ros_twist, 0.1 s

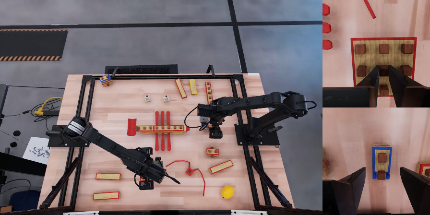R 36 -257 60, 0 -1 -100, 100 -6 0, 49. L -190 69 81, 1 -17 -98, -100 -4 0, 13. Camera -301 15 1024, 42 0 -91, -1 -100 0

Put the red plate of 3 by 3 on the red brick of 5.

right_twist: {linear: {x: 0.000, y: 0.000, z: 0.000}, angular: {x: 0.00, y: 0.00, z: 0.00}}
right_gripper: {position: 0.049}
left_twist: {linear: {x: 0.117, y: 0.023, z: 0.029}, angular: {x: 0.00, y: 0.00, z: 0.00}}
left_gripper: {position: 0.000}
